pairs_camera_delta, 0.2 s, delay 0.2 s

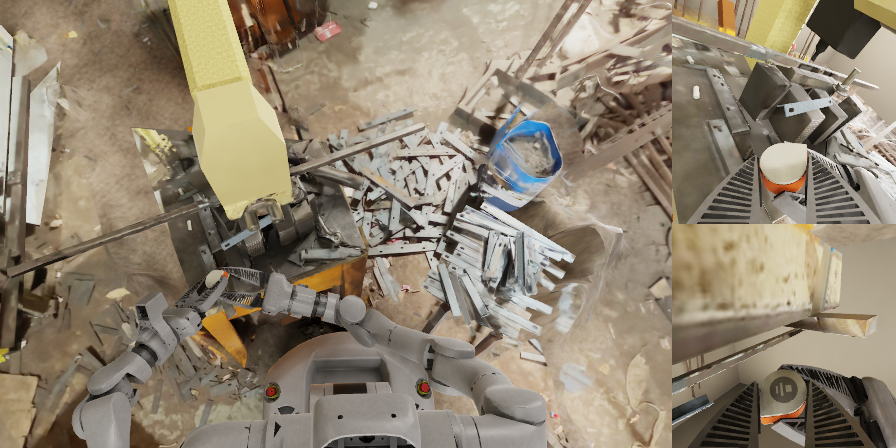R -288 145 1200, -97 -24 -9, -19 89 -42, 51. L -302 144 1189, 40 -53 74, 86 -7 -51, 50. Camera 1241, 0 -39 -92

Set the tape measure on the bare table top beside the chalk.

R: position x=+0 y=-1 z=-2 rotation rx=+0.0 ry=+0.2 rz=+0.4 grip=+21 | L: position x=+0 y=+0 z=+0 rotation rx=-0.1 ry=+0.0 rz=+0.1 grip=-6
